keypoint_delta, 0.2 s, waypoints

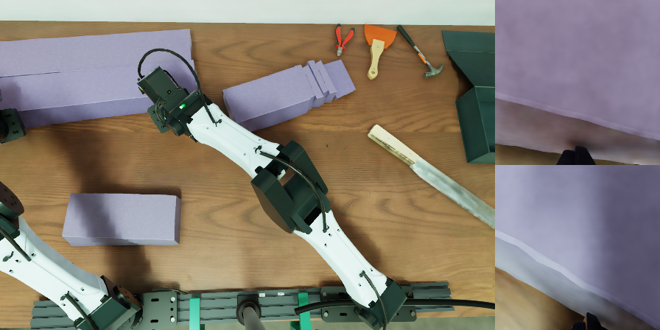R -176 754 403, -35 82 45, 81 3 58, 0. L -545 751 347, -19 86 47, 94 2 34, 0. Camera 785, 3 95 32, 100 -4 0

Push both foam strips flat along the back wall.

R506515511497488519498487518 L499510532505498503505499503
